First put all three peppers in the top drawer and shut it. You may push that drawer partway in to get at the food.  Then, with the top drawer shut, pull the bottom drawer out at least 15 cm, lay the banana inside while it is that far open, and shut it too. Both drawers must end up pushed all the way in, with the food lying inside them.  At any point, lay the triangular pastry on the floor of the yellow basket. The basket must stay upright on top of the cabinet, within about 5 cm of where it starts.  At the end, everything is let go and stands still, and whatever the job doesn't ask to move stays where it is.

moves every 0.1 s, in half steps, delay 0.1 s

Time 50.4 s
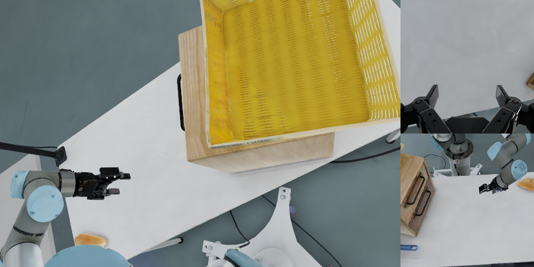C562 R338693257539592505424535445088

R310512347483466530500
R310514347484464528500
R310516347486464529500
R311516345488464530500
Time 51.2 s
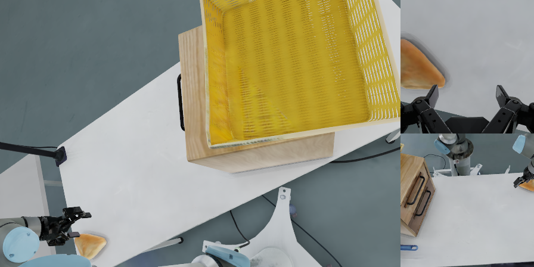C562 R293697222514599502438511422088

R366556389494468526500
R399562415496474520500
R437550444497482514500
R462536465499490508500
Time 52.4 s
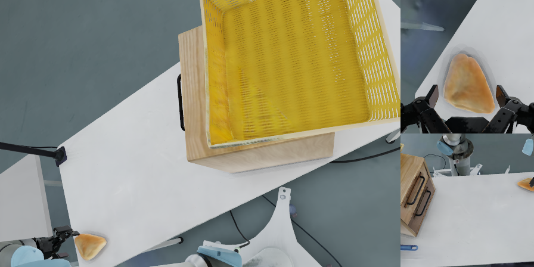C562 R273707205501600500452500412088

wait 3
R499520502
R499544502
R499574502
R501598503
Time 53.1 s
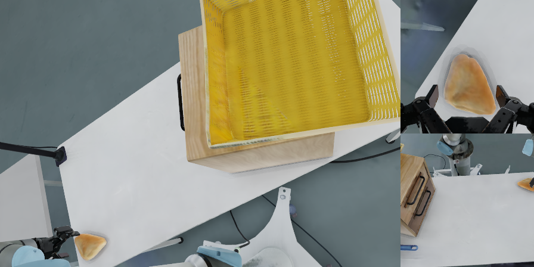C562 R272708205500600500452500412088

R501594503
R503584503
R504560502500500500460
R504538502500500500460
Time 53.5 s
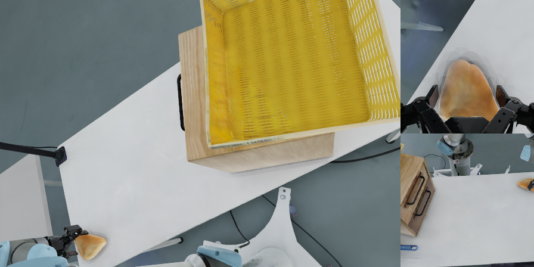C562 R272719205500600500452500412088

R502520501500500500460
R502508501
R502504501500500500460
R502502501500500500460
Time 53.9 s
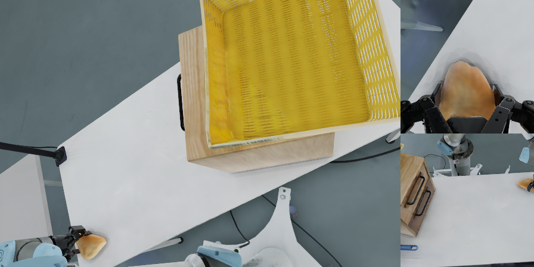C562 R272722205500600500452500412078

R502500501500500500460
hold
R506478502
R509456504
R536422519500498500490
R561392531500496500490
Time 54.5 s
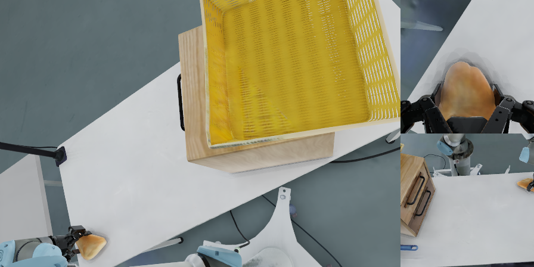C562 R273720206500600500452500412078

R598376551500494500490
R629368566500492500490
R650368577500492500490
R665372583500490500490
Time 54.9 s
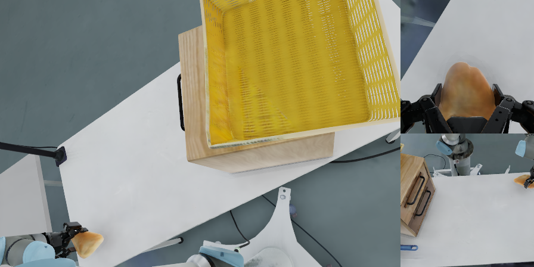C562 R283707211500600500454500411078

R672376586500490500490
R678378588500490500490
R680380589500490500490
R682382589500492500490
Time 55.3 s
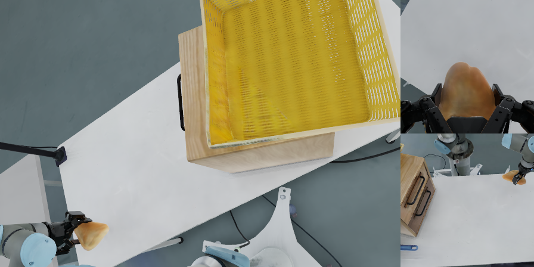C562 R302692221501600500457500410078

R682382589500492500490
R682382589500492500490
R684382590500492500490
R684382590500490500490
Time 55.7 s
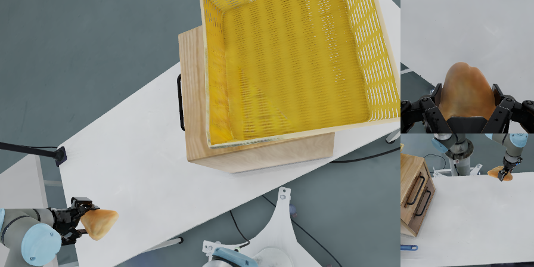C562 R324678232501600500461500408078

R684384590500490500490
R684384590500490500490
R682382589499492502490
R682380589499492502490
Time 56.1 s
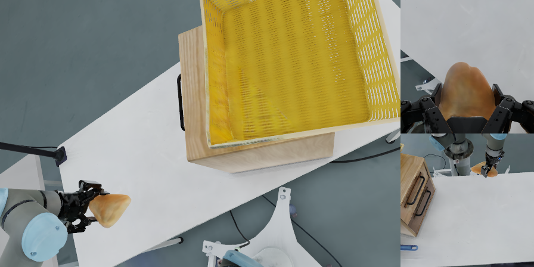C562 R345664243501600500464500407078

R682380589502492501490
R682380589502492501490
R682380589502490501490
R682380589500490500490
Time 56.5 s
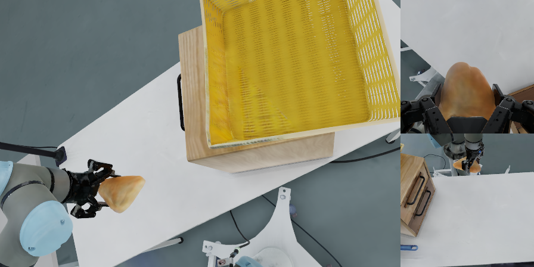C562 R367650254500600500467500405078

R682380589500490500490
R682382588500490500490
R682384588500492500490
R684386588500492500490
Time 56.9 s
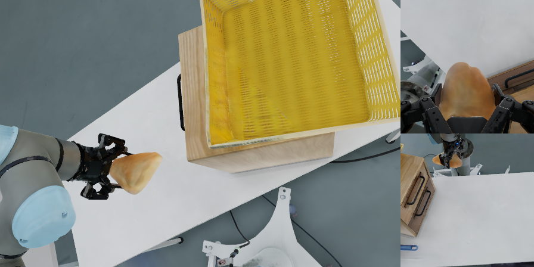C562 R388636265500600500471500404078

R686390589500492500490
R688392590500492500490
R694406592500490500490
R698418592500490500490
